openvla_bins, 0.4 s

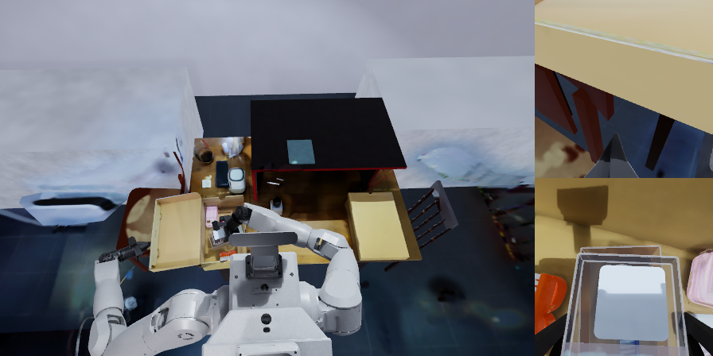R -226 282 1477, -57 58 59, -33 -81 48, 83. L -586 331 1469, 79 -28 55, 55 71 -43, 0. Camera 1491, 1 -53 -85

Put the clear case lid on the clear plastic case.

127 128 128 128 128 128 221 129 127 128 129 129 128 1
